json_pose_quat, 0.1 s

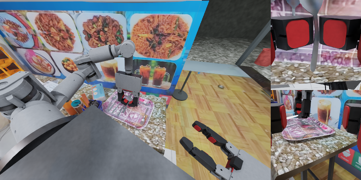R 450 -87 177, 27 96 1, 96 -27 1, 106. L 468 346 56, -13 -4 -99, 22 -98 1, 1. Base. Head 35 43. Camera 123 32 665, 60 42 -68, 58 -82 0
{"right": {"position": [0.450, -0.087, 0.177], "rotation": [0.427, -0.559, -0.429, -0.566], "gripper": 0.106}, "left": {"position": [0.468, 0.346, 0.056], "rotation": [0.010, 0.992, 0.109, -0.068], "gripper": 0.001}, "base": [0.000, 0.000, 0.000], "head": [0.610, 0.750]}

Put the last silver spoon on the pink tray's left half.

{"right": {"position": [0.450, -0.087, 0.178], "rotation": [0.428, -0.559, -0.429, -0.566]}, "left": {"position": [0.468, 0.354, 0.034], "rotation": [0.005, 0.995, 0.077, -0.067], "gripper": 0.000}}
